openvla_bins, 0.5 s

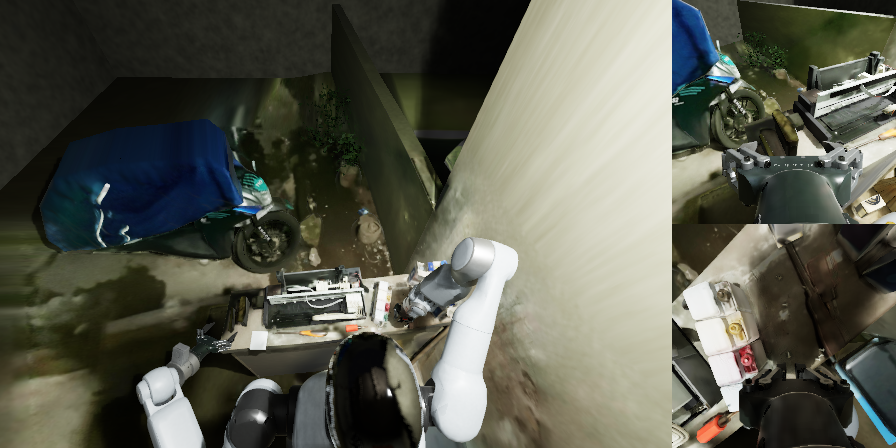R 270 423 1195, -13 56 82, 83 51 -22, 14. L -430 403 1058, 28 -25 93, 94 29 -20, 102. Camera 1226, 3 -62 -79

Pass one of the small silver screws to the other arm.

129 129 135 128 126 125 32 128 128 128 128 128 128 255
